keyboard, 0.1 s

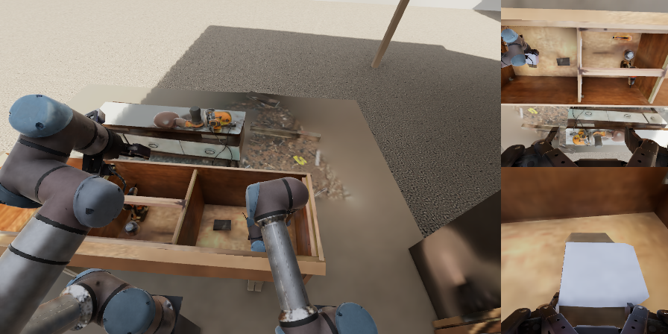R 108 1295 559, 11 83 55, 98 1 -20, 78. L -348 493 469, 3 85 52, -100 1 5, 88. Camera 1329, 3 75 66, 100 -3 0

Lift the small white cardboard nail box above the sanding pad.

R> f1
